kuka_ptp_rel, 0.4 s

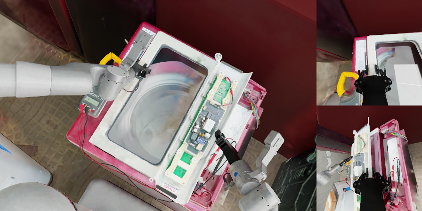R joints 10 59 -17 -110 125 36 -28, 473 -182 110, 57 58 -58, 0 -71 -71, 14. L joints -87 33 111 -88 -125 11 51, 585 170 38, 64 6 -77, 0 -100 -7, 24. Camera 180 -137 1134, 26 16 -95, 49 -87 -1

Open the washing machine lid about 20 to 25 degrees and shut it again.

R: GRIP(0.0)
L: PTP_REL {A1 1.44, A2 0.66, A3 0.07, A4 0.69, A5 0.69, A6 -1.29, A7 -2.54}
L: GRIP(0.0)
